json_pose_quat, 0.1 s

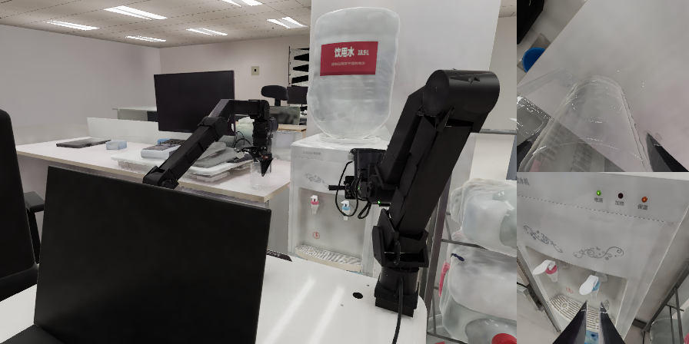R 298 -162 114, 89 35 -29, 36 -93 1, 10. L 491 247 71, -1 -1 -100, 71 70 -1, 87. Camera -551 -320 374, 85 47 -25, 48 -88 0
{"right": {"position": [0.298, -0.162, 0.114], "rotation": [0.107, -0.789, -0.151, -0.586], "gripper": 0.010}, "left": {"position": [0.491, 0.247, 0.071], "rotation": [0.004, -0.388, -0.922, 0.005], "gripper": 0.087}}

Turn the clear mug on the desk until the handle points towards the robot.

{"right": {"position": [0.298, -0.161, 0.114], "gripper": 0.009}, "left": {"position": [0.486, 0.248, 0.094], "rotation": [-0.046, -0.386, -0.921, -0.018], "gripper": 0.088}}
